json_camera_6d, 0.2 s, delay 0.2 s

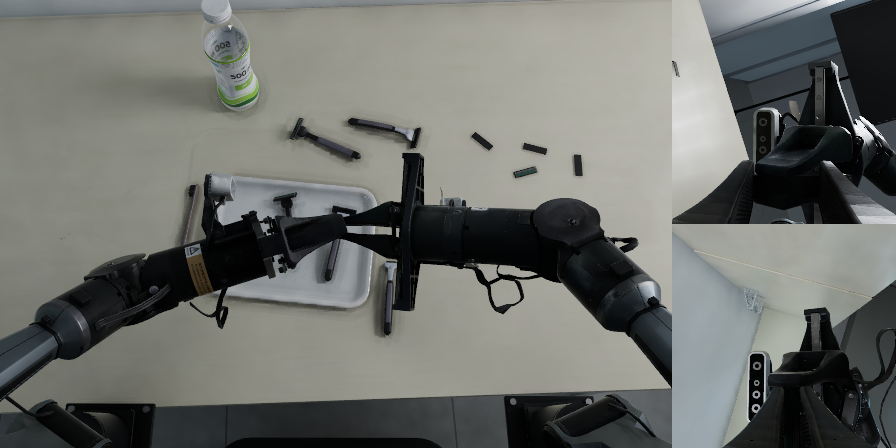R 12 6 640, -93 -5 38, -8 99 -7, 10. L -7 4 634, 95 -29 14, 13 -5 -99, 37. Camera 863, -1 -36 -93
{"right": {"position": [0.012, 0.006, 0.640], "rotation": [0.372, 0.094, 0.923, -0.077, 0.995, -0.070], "gripper": 0.010}, "left": {"position": [-0.007, 0.004, 0.634], "rotation": [-0.296, -0.955, 0.010, 0.132, -0.051, -0.990], "gripper": 0.037}}

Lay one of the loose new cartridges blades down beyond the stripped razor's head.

{"right": {"position": [0.013, 0.005, 0.640], "rotation": [0.372, 0.094, 0.923, -0.077, 0.995, -0.070], "gripper": 0.024}, "left": {"position": [-0.007, 0.003, 0.635], "rotation": [-0.297, -0.955, 0.010, 0.134, -0.052, -0.990], "gripper": 0.000}}
